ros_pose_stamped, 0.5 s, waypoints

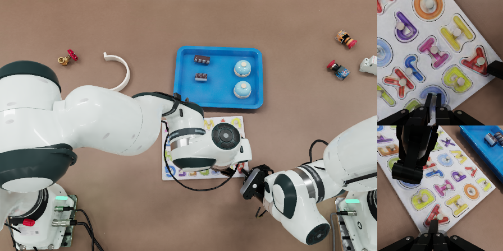R 107 -140 22, 59 35 -73, 77 -53 37, 0. L 121 -40 21, 0 0 -100, -61 -79 0, 9. Camera -110 23 1043, 35 3 -93, 1 -100 -3
right_pose: {position: {x: 0.1075, y: -0.1397, z: 0.0217}, orientation: {x: 0.791, y: 0.487, z: 0.370, w: 0.005}}
right_gripper: {position: 0.0003}
left_pose: {position: {x: 0.1206, y: -0.0396, z: 0.0211}, orientation: {x: -0.947, y: 0.322, z: -0.001, w: 0.002}}
left_gripper: {position: 0.0090}

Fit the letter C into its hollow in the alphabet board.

right_pose: {position: {x: 0.1032, y: -0.1437, z: 0.0093}, orientation: {x: 0.793, y: 0.488, z: 0.363, w: 0.005}}
right_gripper: {position: 0.0001}
left_pose: {position: {x: 0.1205, y: -0.0400, z: 0.0215}, orientation: {x: -0.946, y: 0.325, z: 0.002, w: 0.000}}
left_gripper: {position: 0.0283}
